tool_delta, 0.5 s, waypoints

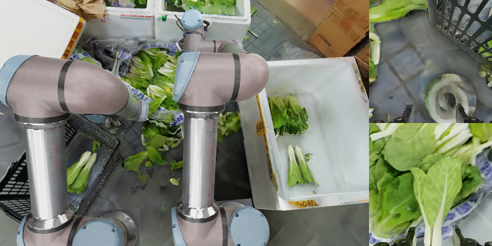R 120 1081 717, 19 96 19, -47 -9 88, 50. L -273 1190 413, -3 99 -16, -99 -5 -13, 57. Camera 1272, 4 95 31, 100 -5 0

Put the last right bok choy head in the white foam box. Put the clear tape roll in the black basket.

R504500554500500503501 L505500565500500500499
